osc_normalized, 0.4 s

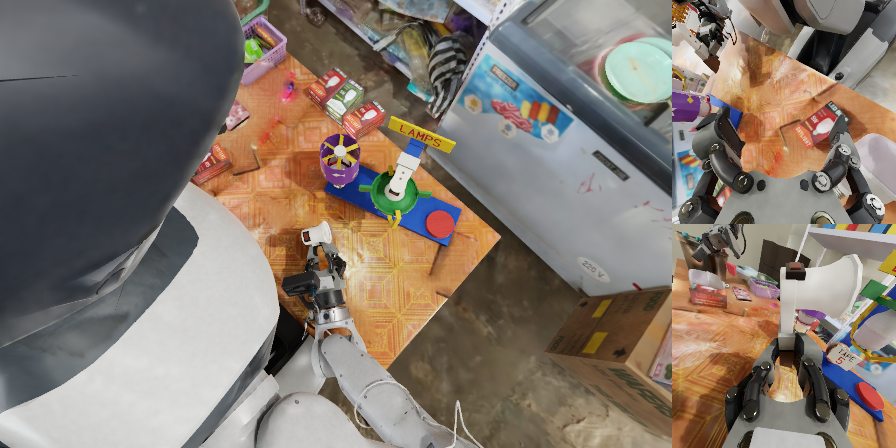R 238 -24 148, 56 82 7, 75 -55 36, 20. L 203 340 167, -38 -75 -54, -61 64 -46, 117. Camera 128 -177 925, 20 19 -96, 71 -71 1

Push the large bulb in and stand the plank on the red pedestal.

[-0.018, -0.108, 0.060, -0.136, -0.396, 0.144, 1.00, 0.013, 0.256, -0.056, 0.015, -0.341, -0.310, -0.96]
